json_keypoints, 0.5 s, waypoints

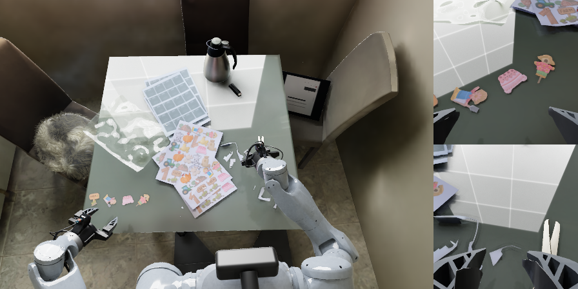R 485 -109 80, 69 15 -70, 20 -98 0, 38. L 259 466 89, 64 -31 -70, -45 -89 -1, 78. Camera 48 52 1146, 41 -1 -91, -5 -100 -1
{"right": {"points": [402.0, -126.6, 164.1, 479.4, -80.8, 79.6, 491.2, -137.2, 79.4]}, "left": {"points": [182.8, 503.8, 173.2, 237.2, 422.3, 88.3, 281.3, 510.2, 89.1]}}

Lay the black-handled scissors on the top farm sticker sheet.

{"right": {"points": [405.5, -139.5, 129.9, 488.9, -103.9, 45.9, 492.9, -162.2, 45.6]}, "left": {"points": [182.9, 503.8, 173.0, 237.4, 422.3, 88.1, 281.5, 510.6, 89.0]}}
